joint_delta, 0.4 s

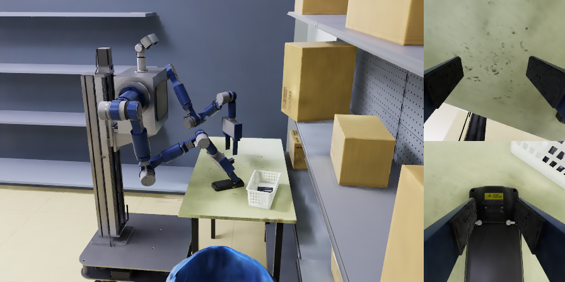R joints -88 105 71 -110 -6 81 -15, 450 -66 40, 51 27 -82, 49 -87 1, 44. L joints -119 -105 128 -95 -8 126 -75, 422 189 87, 0 0 -100, 50 -87 0, 79. Camera 519 -1776 857, -10 93 -34, 99 10 0

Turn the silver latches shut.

R506508498463492549501514 L503497502496498498502501
